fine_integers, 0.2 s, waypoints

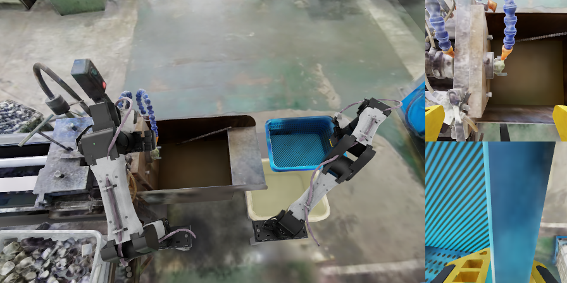R 318 -516 532, -2 16 -99, -6 -99 -16, 4. L 274 275 754, 50 0 -87, 1 -100 1, 94. Camera -89 32 1397, 47 -2 -88, -7 -100 -1
31814,-51601,53217,-29823,933,390,387,27394,27469,75418,30313,252,8115,9400

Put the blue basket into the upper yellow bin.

30259,-54681,49448,-29629,538,-93,0,27409,27468,75438,30309,239,8134,9400
